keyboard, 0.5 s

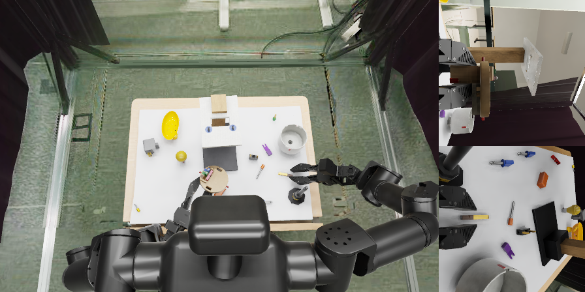R 309 1300 342, -70 70 15, 21 0 98, 25. L -41 1161 280, 47 -18 86, 88 2 -47, 28. Camera 1334, 1 94 34, 100 -1 0

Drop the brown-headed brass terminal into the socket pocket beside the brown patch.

R> a6 f12 w1 L> x14
